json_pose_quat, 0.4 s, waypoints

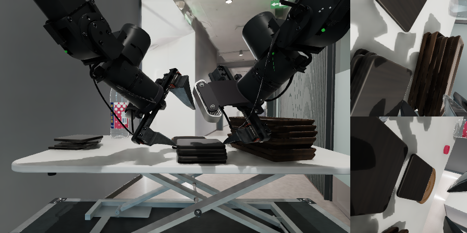R 436 -98 77, 68 44 -59, 49 32 81, 88. L 433 -20 73, 52 -64 -56, 36 -43 83, 88. Camera -34 -10 107, 100 1 -4, 1 -100 0
{"right": {"position": [0.436, -0.098, 0.077], "rotation": [0.215, 0.425, 0.783, 0.399], "gripper": 0.088}, "left": {"position": [0.433, -0.020, 0.073], "rotation": [0.441, 0.833, 0.296, 0.153], "gripper": 0.088}}

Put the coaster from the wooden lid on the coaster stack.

{"right": {"position": [0.435, -0.111, 0.080]}, "left": {"position": [0.433, -0.009, 0.083], "rotation": [0.443, 0.832, 0.294, 0.157]}}
